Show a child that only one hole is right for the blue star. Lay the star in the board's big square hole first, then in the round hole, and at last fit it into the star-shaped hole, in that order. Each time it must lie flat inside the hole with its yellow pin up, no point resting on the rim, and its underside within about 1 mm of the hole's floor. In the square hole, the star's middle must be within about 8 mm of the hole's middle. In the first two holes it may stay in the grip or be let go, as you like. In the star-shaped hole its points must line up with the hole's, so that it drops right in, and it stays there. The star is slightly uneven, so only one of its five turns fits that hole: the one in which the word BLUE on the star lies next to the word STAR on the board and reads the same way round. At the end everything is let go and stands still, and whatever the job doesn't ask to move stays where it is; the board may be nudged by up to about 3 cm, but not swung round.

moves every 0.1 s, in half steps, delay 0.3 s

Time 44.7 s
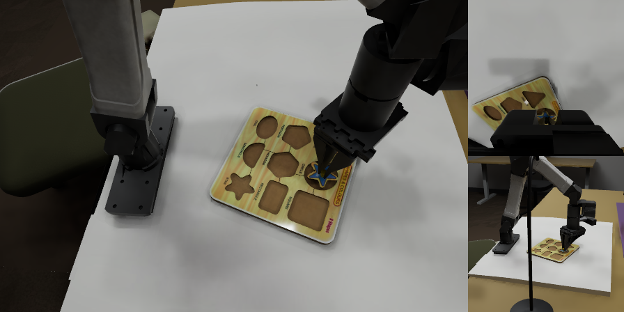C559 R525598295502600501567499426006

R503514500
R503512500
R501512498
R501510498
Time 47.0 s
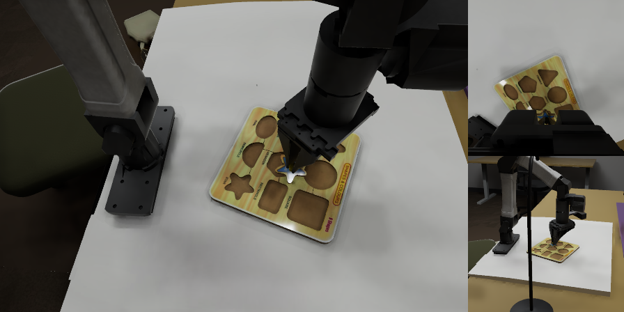C559 R509592294502599511565506424006

R470492500512494494494
R466496499511496496494
R471494498509496494494
R477492500508496493494
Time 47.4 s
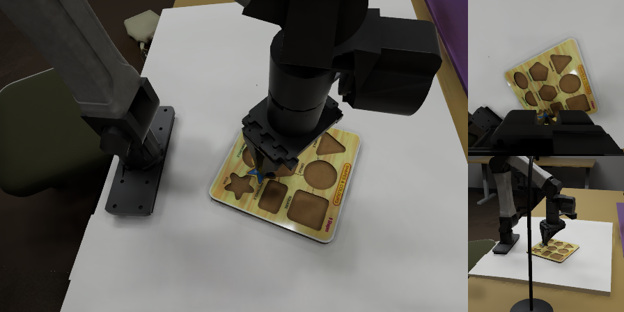C559 R501592294503599516565511425006

R484490501506496495494
R487494500506496495494
R490498500506496495494
R487502500505496496494
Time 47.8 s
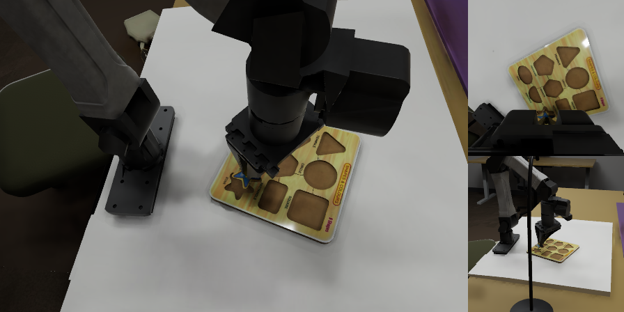C559 R497593294503598520565513425006

R494500501505496494494
R501496498502498491494
R507492498502498491494
R508490496500498490494
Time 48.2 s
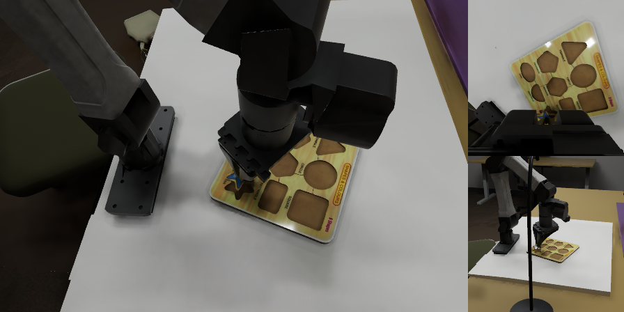C559 R494595294501597523565517426006

R508488496500498490494
R508488496499498492494
R505488496500498493494
R505490496499498494494
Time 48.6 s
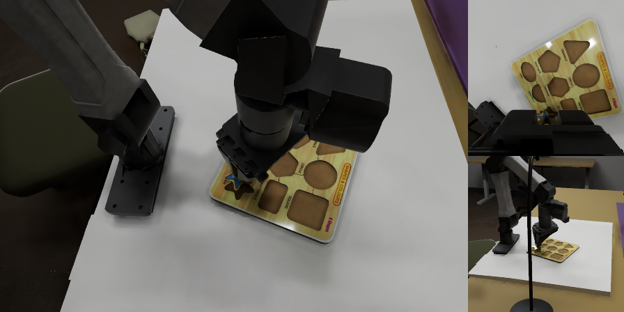C559 R494596294502597523565516426006

R504492498
R501494498
R500496500
hold
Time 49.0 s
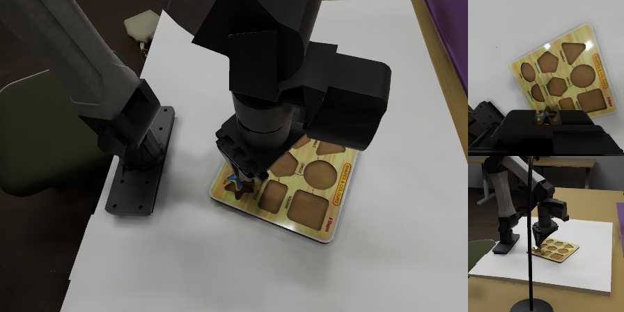C559 R495595294505597523566514426006

hold
hold
hold
hold
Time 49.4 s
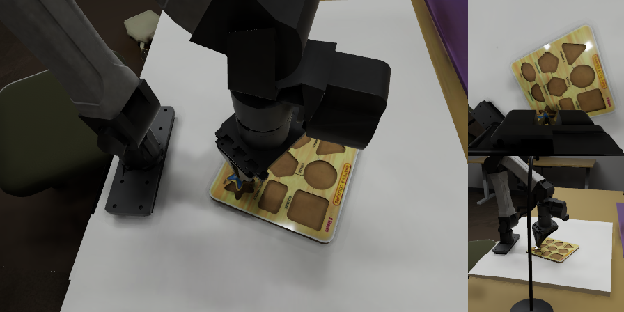C559 R495595294504597523567514427006

R503498500
R504498498
hold
hold
hold
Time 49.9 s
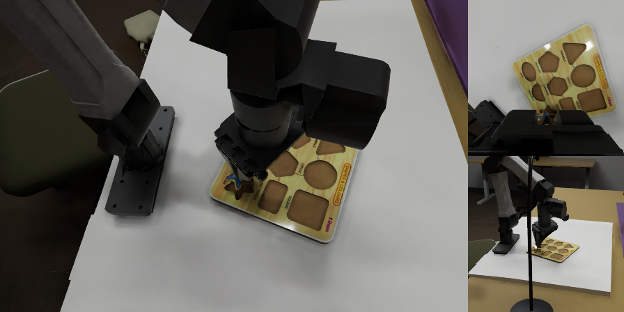C559 R495594294504597523567514427006

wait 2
R498504499
R498508496
R498512496
R499516494
R498518496
R497522498
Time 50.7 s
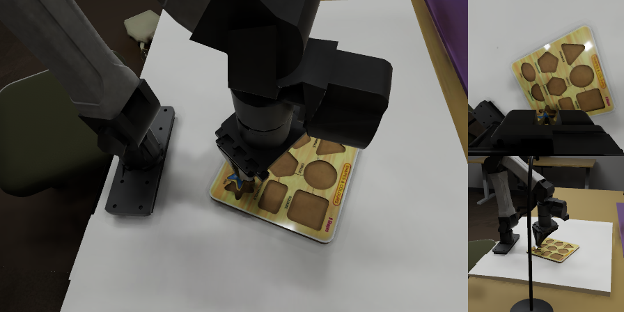C559 R495594293505597523566514426006

R494522498
R492522501
R490520500
R489520502
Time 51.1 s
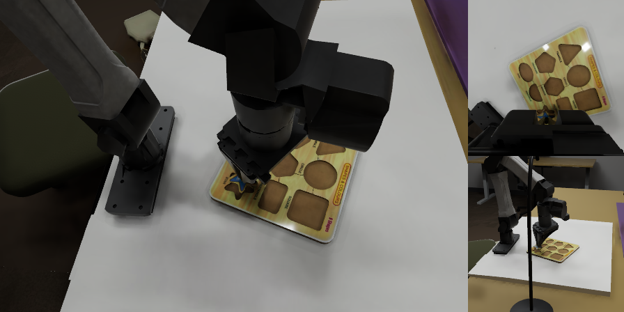C559 R496595293507597522567512426006

R489520502
R489520502
R490516503
R497510500
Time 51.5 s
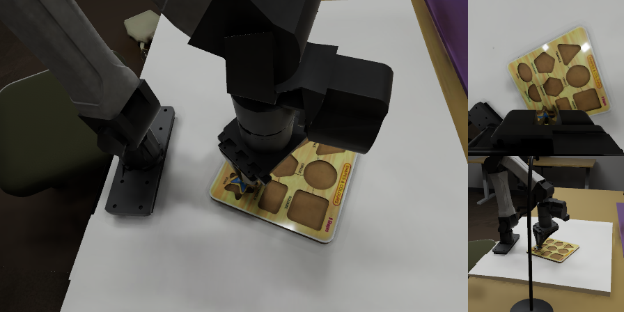C559 R496595292507597522567512426006

R501504498
R501504498
hold
R497504500
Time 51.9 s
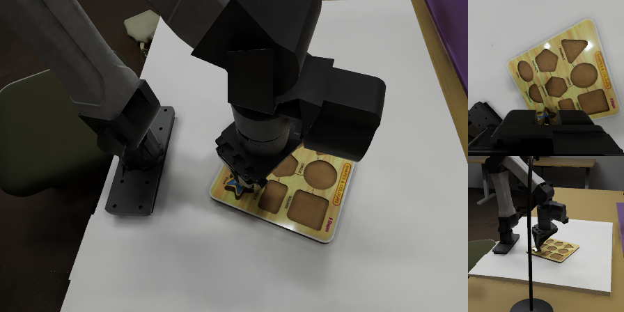C559 R495597293505597523567514427006

R497504500
R497504500
R498504496
R498502493
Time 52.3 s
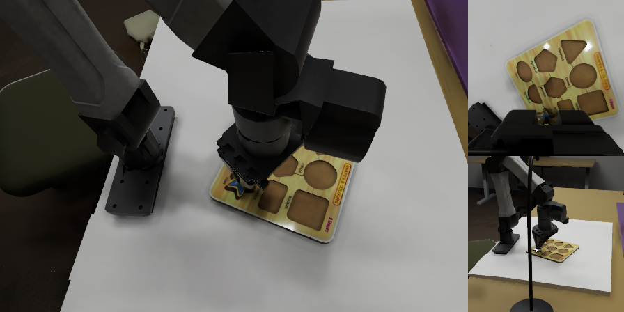C559 R495598293505597523567514427006

R497502490
R498502489497500500494
R497500490
R499500492
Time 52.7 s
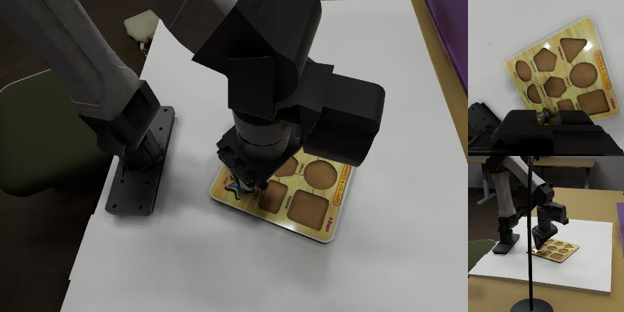C559 R495598292505597523566514426006

R499502492
R499504492
R499504492
R500504493
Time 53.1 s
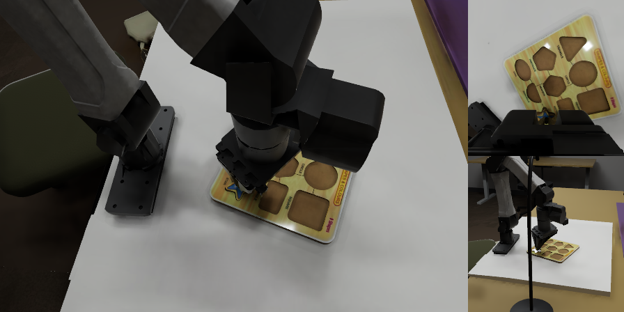C559 R495599292505597523566514426006

R500504493
R500504493
R500504493
R499502494
R499502494
R499502494
R499502494
R500504493492498501494
R500506490486498502494
R500506490479498501494
R500506490476500502494
R500504493474502501494
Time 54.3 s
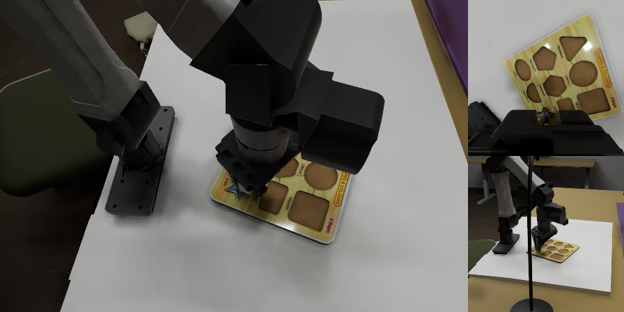C559 R494599291505597522566513427006

R500504493474504501494
R502502494474504501494
R501502496474504501494
R501502496478506499494
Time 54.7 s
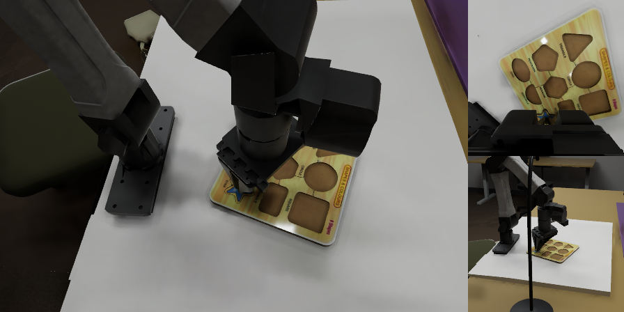C559 R494599291503599513568508427006

R501500496485506496494
R502500497492506497494
R501500498495506496494
R501500498495504496494
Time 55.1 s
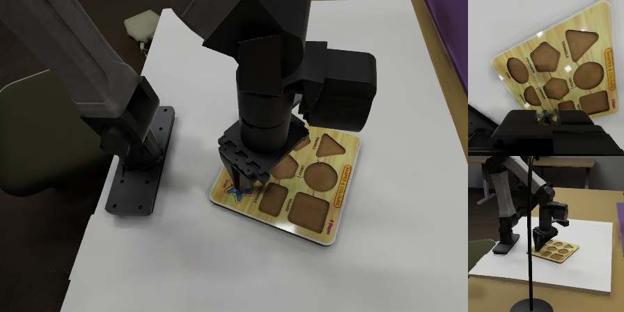C559 R494599291501600504569502428006

R501500498495504496494
R501496498495504496514
R500492500
R500490500497502498506
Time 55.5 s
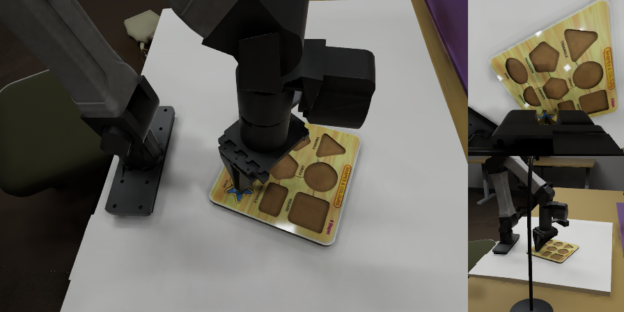C559 R494599291501600503568502427006

R503490500497502498491
R500488503498502499507
R498488506500502500512
R498486506501502498514
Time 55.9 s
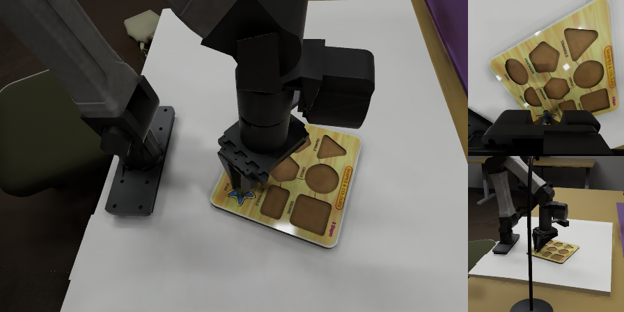C559 R495599290502600501568500426010

R500482507501502498508
R500472507501502498505
R500460507
R500438507
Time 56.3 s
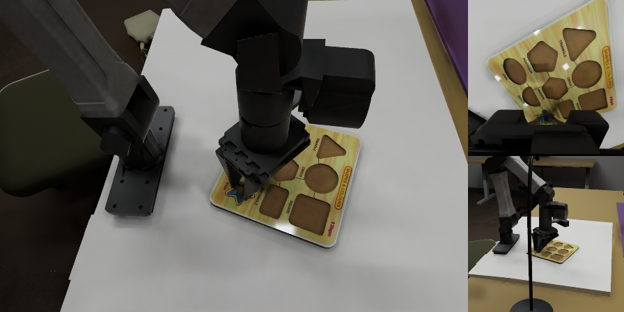C559 R495599290502600501568500426033

R502418507
R501398506
R494388508
R486402509
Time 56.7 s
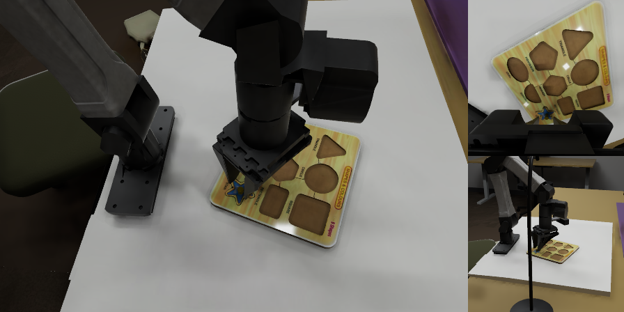C559 R495594290503600501568499426031

R479420511502502507500
R470450513503502510500
R473468512502502507500
R480476510
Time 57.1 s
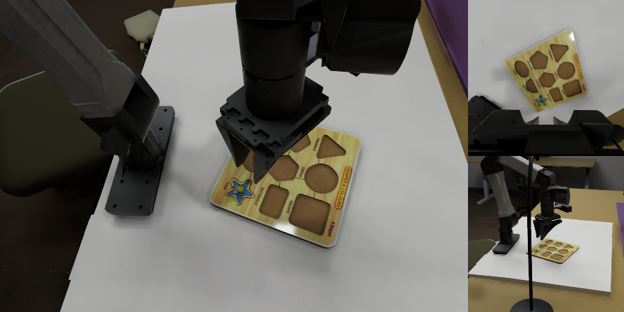C559 R498581289506600500568496426031

R488478509
R491480508
R493480510
R495482506
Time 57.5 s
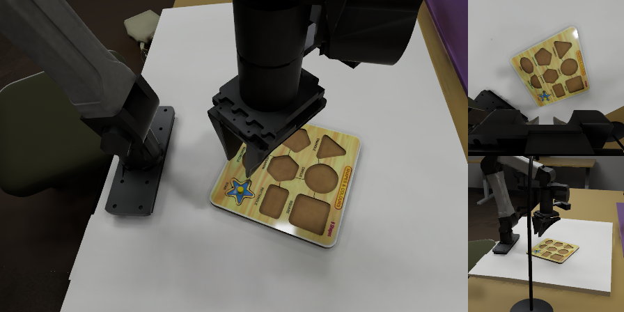C559 R495579290502600501568500426031

R499486504
R499494504
R499500504
hold
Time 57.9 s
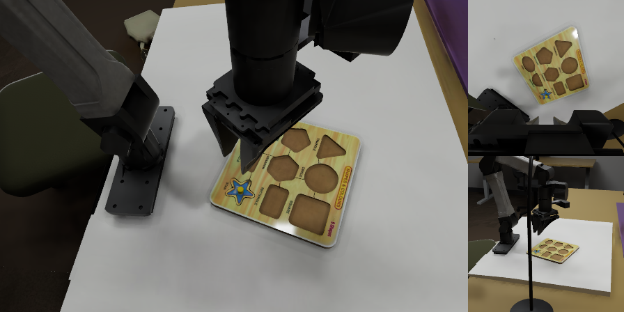C559 R495577290503600501567499426031

hold
hold
hold
hold
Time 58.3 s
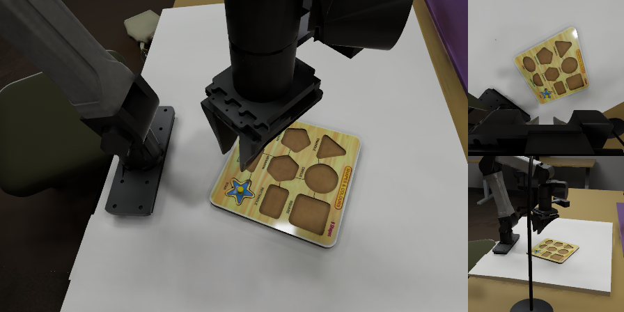C559 R494577290502600501567499426031

hold
hold
hold
hold
